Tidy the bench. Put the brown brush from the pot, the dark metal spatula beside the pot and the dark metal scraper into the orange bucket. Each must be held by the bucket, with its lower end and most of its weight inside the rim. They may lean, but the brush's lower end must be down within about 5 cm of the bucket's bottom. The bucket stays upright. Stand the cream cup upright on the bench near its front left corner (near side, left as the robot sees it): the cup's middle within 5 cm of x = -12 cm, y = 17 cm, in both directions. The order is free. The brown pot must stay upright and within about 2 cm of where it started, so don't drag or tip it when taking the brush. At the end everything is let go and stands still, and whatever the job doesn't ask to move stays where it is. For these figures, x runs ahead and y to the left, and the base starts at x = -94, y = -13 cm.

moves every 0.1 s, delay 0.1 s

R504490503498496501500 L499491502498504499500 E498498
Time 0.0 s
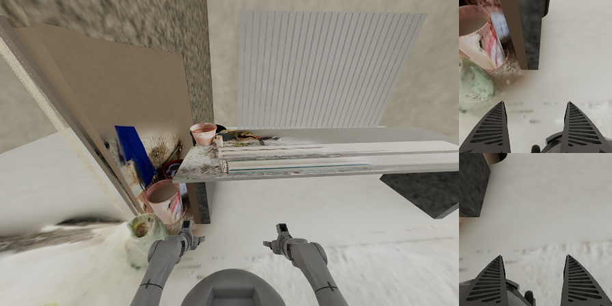C533 R563720345503589546600497500119e552611233 L443718349500587549600499502119e431610234 E500533

R507480507496491502500 L498481503496508498500
R513468514495487502493 L496470508495512497491
R516462517494484502493 L494465509494515496491
R520458519493483501493 L491460511494516497492
R522456520493483501500 L489459512494516498500
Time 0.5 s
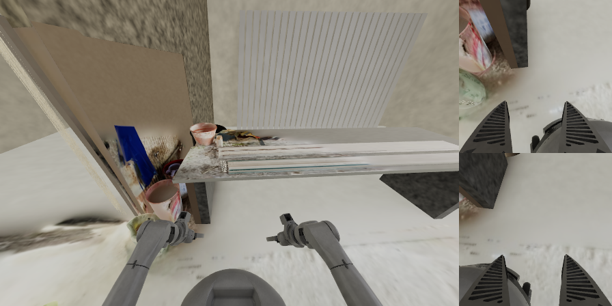C533 R566709348490593536598503520111e567611241 L444706350514591539598492483109e419606242 E500533

R523455520494483501495 L489458512494516497493
R526455520494483501500 L488457512494516497494
R527454519493483501494 L487456511493516498492
R528451520494484501500 L484455512493516499495e455434553
R526450523496484498494 L478448517498514504493
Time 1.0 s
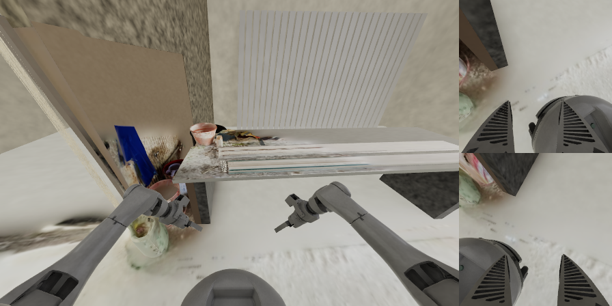C533 R573686354474596514584515552100e597596265 L445686351533593516586478454095e394584265 E500533

R523452522498483496500 L485442520502512506495
R521451523499483495495 L491442516505511510493
R521452523500483494500 L491438519508509513500
R517450523500483494494 L494435518509509514493e489427526
R514451520500482494495e514455527 L495431520510509514495e496428525
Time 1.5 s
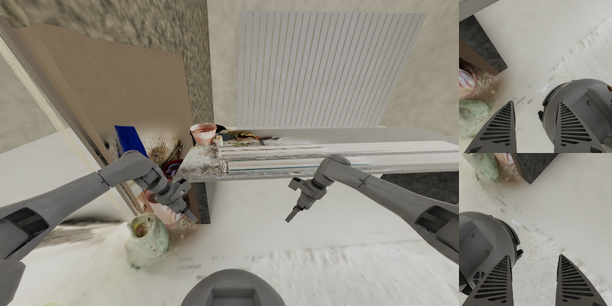C533 R580669358479598500567514573092e609578280 L445664352524596512578489438084e384556281 E500533

R512450520500482495494e512456525 L498426526512510513493
R513445524501483496500 L503426527512510512495
R512449520501482495495 L507431521511508510493
R511449519501482495500 L510432522511506509495
R509445523502482495494 L511442516510497503493
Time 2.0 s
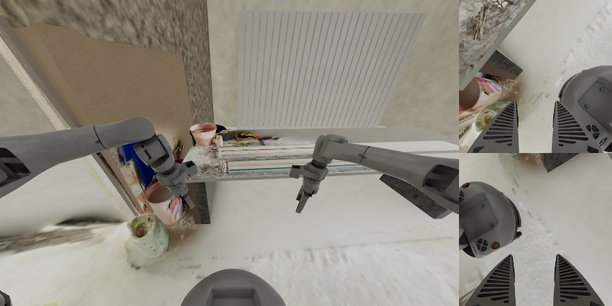C533 R586649359491599487538515591081e613555292 L447633356505597522566514426071e385525290 E500533

R507445525502482495500 L511447514511488498495
R504447523502482496494 L509456509511484495493e494471484
R504449522503482496500 L509459507510484495495e494473483
R504449519507482498494 L510456510511483494493
R503449515511482500500 L510462507510483495495
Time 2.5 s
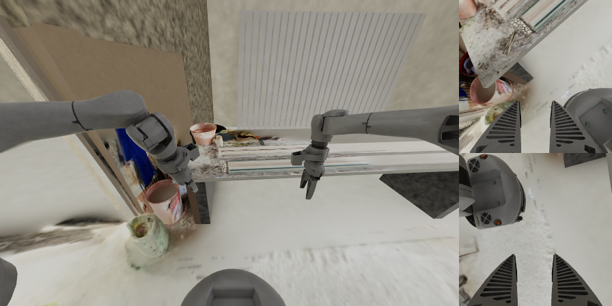C533 R589628366503599488509512599070e615531297 L452613358502593538583519448059e386509287 E500533

R506456508512483501495 L511460507510484494493
R506460505511484501500e518479469 L513449514513484494495
R504471503508488501494e512481477 L509463513510491497500e515455487
R500475508507492501500 L505477511506498500500e512471493
R501483504505494500500 L502490505
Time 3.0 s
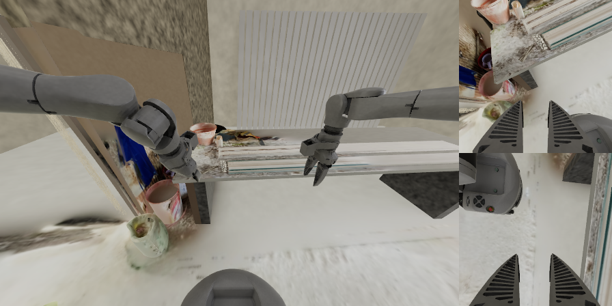C533 R592613368502600503486497599061e621522287 L456602358500588547593518468052e389492282 E500533

R502488501504494500500 L501496502
R502490500503495500500e503488489
R502491500503496500500e502484491 Le510483496
R499485506504496500500 Le512478495
R498488504503496501500 L500492505
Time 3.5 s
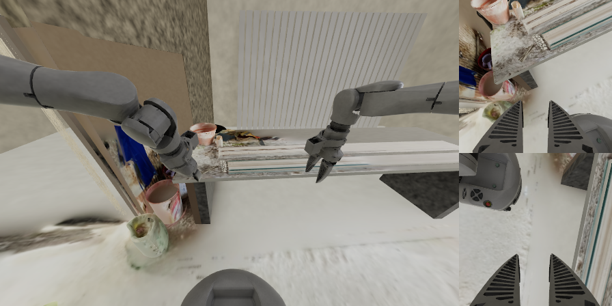C533 R593608369502600510477491597060e623517282 L456600359500588548593518468052e392487281 E500533

R500493501502497500500
R502494500502497500500e501487493 L498502498e512482496
R501495499502497500500e500483493 L499502498e516476495
R499487506503497500500 L500495504
R499490503502497500500
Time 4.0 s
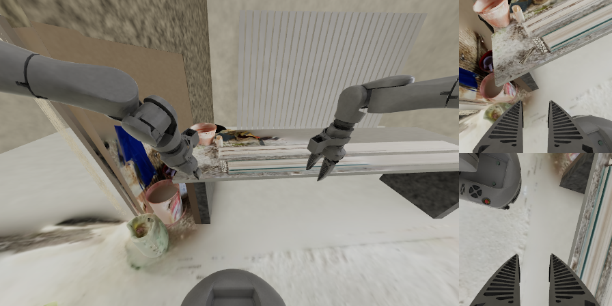C533 R593606369501599512473489596060e623514280 L456600359500587549593519467052e396481280 E500533

R500495500 L499502499e514482495
R501496499501498500500e499486495 Le517478495
R501497499e498483494 L499495503
R500490505503498500500
R500493503 L499502498
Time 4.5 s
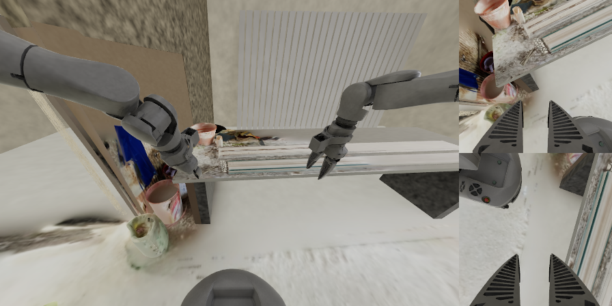C533 R593604369501599514470487594060e623510278 L456600360499587549593519468052e400477279 E500533

R500496501502498500500 L499502498e515484496
R500497500e499491496 Le516483495
R500497500e499490497 L500496502
R500493502502498500500
R500496501
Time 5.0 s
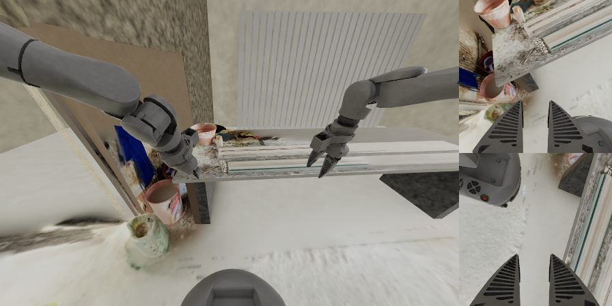C533 R593602369500599516467485593060e623507277 L456600360500587549593518468052e403473278 E500533

R500497501
R500497501501498500500 Le509491497
R501496501 Le508492497
R501498500 L500498501
R502499499
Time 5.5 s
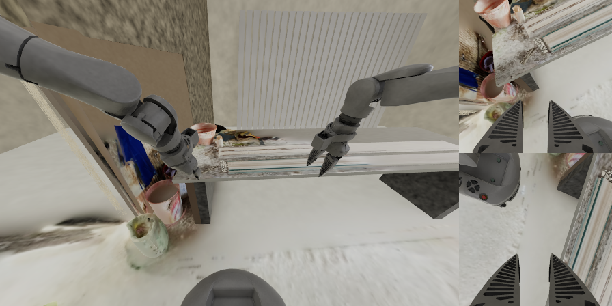C533 R593601370499599517465484592060e623507276 L456600359499587549593519468052e405471278 E500533

R502500499
hold
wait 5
B504497503
B508495506
B513492508
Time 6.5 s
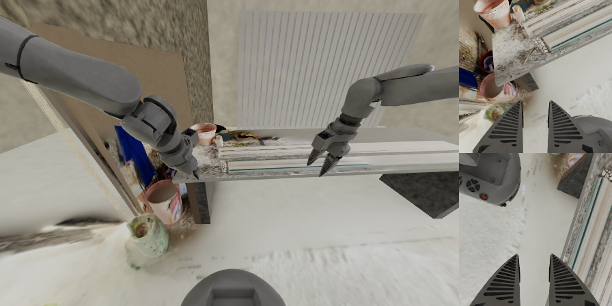C533 R593601370500599517465484592060e624507277 L456600359499587548593518468052e406471278 E500533

B516490509
B518489509
B519488509
B519488509
B520488509
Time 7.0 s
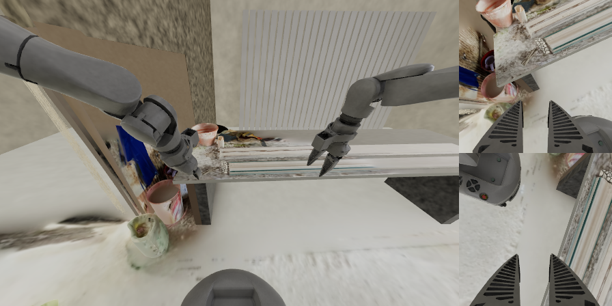C533 R596597367500599517465484592060e626503274 L458596357499587548593518468052e408467275 E500533

B520488509
B520488509
B519487509
B519487509
B519487509
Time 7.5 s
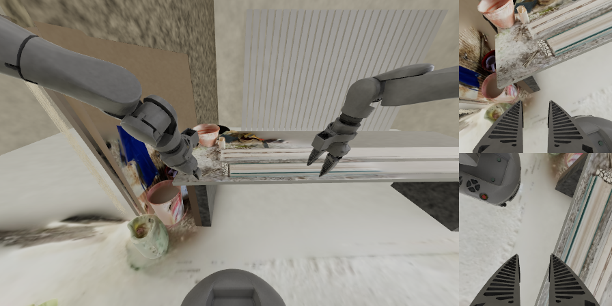C533 R604599368500599517466484593060e633506274 L466599360500587548592518467052e415469279 E500533

B519488509
B519488509
B520488509
B520488509
B520488509
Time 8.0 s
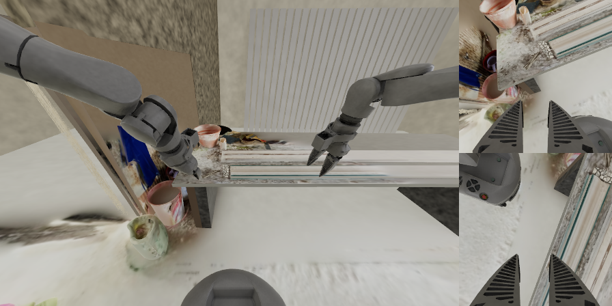C533 R599597363500599517466484593060e628504269 L461597354500587548593518467052e410467273 E500533

B519488509
B519488509
B519487509
B519487509
B519487509
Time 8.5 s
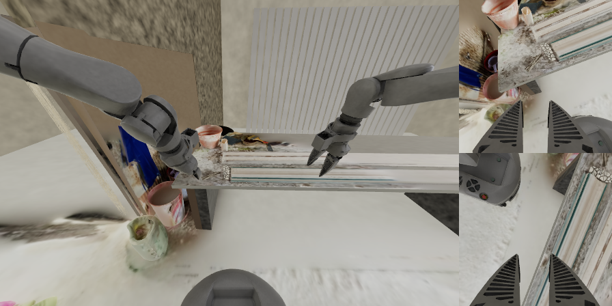C533 R600600369500599517465484592060e631507275 L463600358499587548593518468052e412470276 E500533

B519487509
B519488509
B520488509
B520488509
B520488509
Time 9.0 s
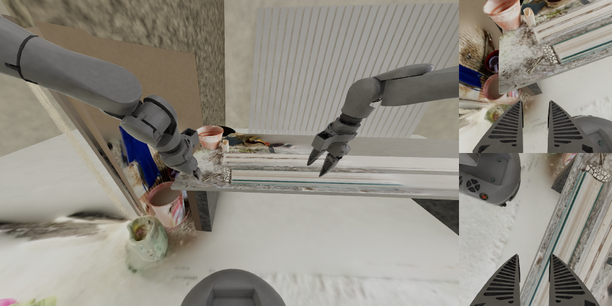C532 R598599369500599517465484592060e629505275 L461598358499587548593518468052e411469277 E500533

B519488509
B519487509
B519487509
B519487509
B519487509
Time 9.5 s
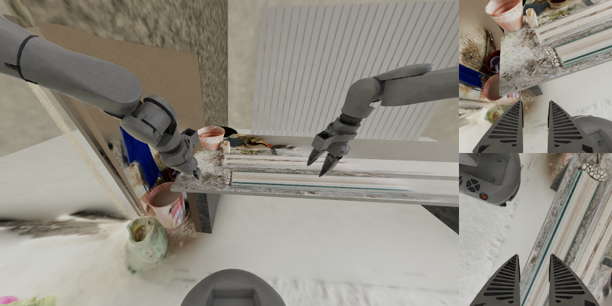C533 R598599367500599517465484592060e628506273 L461599357500587548593518468052e410469276 E500533

B519488509
B519488509
B519488509
B519488510
B520487509
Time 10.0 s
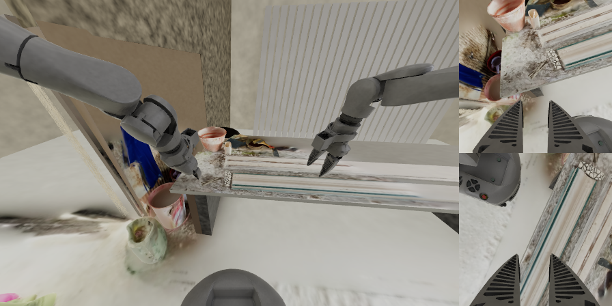C533 R598600368500599517465484592060e629506274 L461599358499587548593518468052e411470276 E500533

B520487509
B520487509
B519487509
B519488509
B519488509
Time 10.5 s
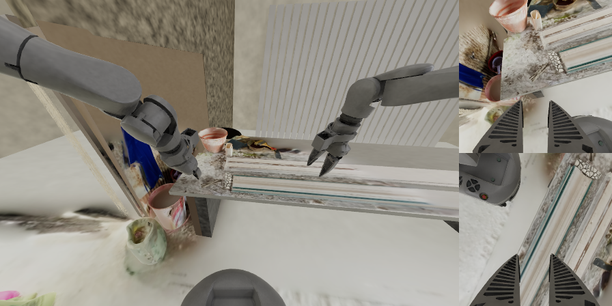C533 R599600366500599517466484593060e629507272 L462600357500587548593518467052e411470276 E500533

B519488509
B519488509
B519487509
B519487509
B519487509
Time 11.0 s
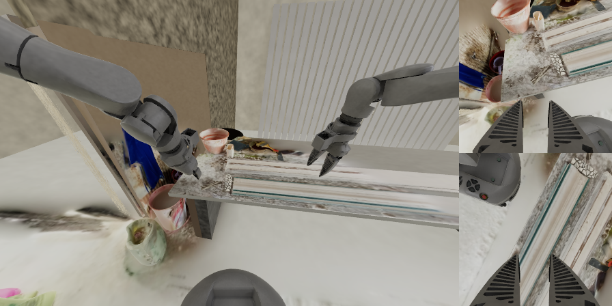C533 R598599367500599517466484593060e628506273 L460599358500587548593518467052e409469277 E500533

B519487509
B519487510
B519488510
B519488509
B519488509
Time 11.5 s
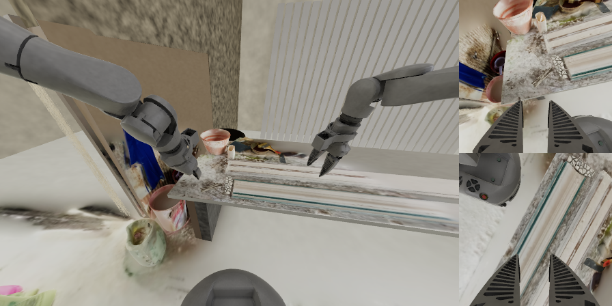C533 R597597368500599517466484592060e627503274 L460596358500587548593518468052e409467277 E500533

B519487509
B519487509
B519487509
B519487509
B519487509
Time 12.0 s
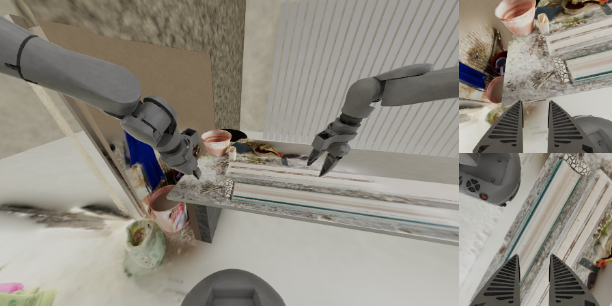C533 R598598369500599517465484592060e628505275 L460598359500587548593518468052e409468277 E500533

B519488509
B519488509
B519488509
B519487510
B519487509
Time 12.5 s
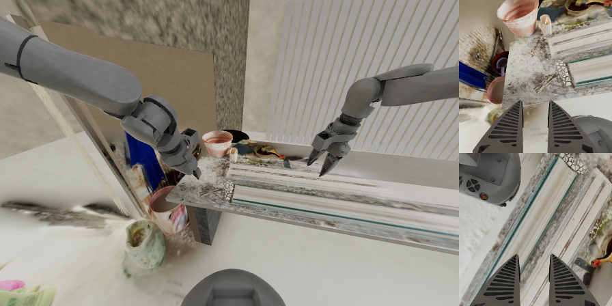C533 R598598366500599517466484592060e628505272 L461598356500587548593518468052e410468275 E500533

B519487509
B519487509
B519487509
B519487509
B519487509
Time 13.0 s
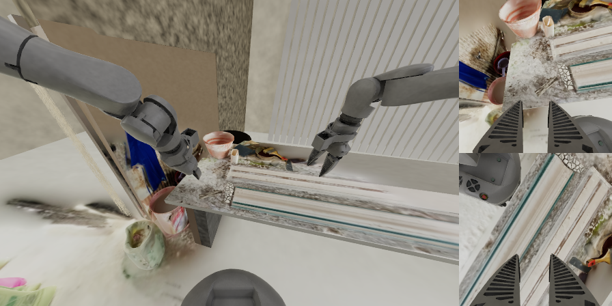C533 R598593370500599517466484593060e627500276 L460593362500587548593518467052e409463280 E500533

B519487509
B519488509
B519488509
B519488509
B519487509
